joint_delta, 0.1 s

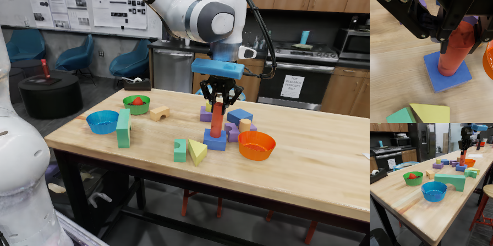R joints -10 2 -14 -120 1 124 -25, 508 -228 134, 0 0 -100, -1 -100 0, 31. Camera -130 -422 446, 78 39 -49, 46 -89 3

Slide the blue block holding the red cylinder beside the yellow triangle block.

R503497498498499496501469
